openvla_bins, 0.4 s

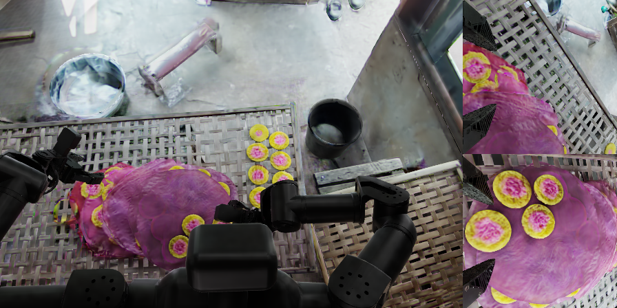R -32 240 1229, -51 20 83, 18 -93 33, 88. L -455 44 1194, 26 0 96, 81 54 -22, 87. Camera 1283, -2 -36 -93

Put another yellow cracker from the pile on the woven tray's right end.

129 136 145 130 126 130 237 128 128 128 128 128 128 236
